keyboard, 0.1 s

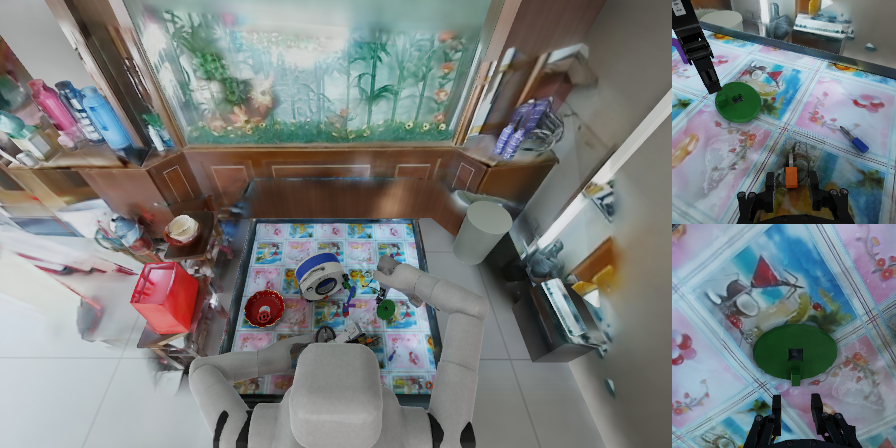R 199 1168 564, 2 100 0, -56 1 -83, 29. L 117 1188 402, 77 49 40, 46 0 -89, 32. Camera 1237, 1 77 64, 100 -1 0

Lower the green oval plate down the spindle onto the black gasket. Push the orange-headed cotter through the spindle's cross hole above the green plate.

R> f6 x7 L> d3 f5 w1 x6
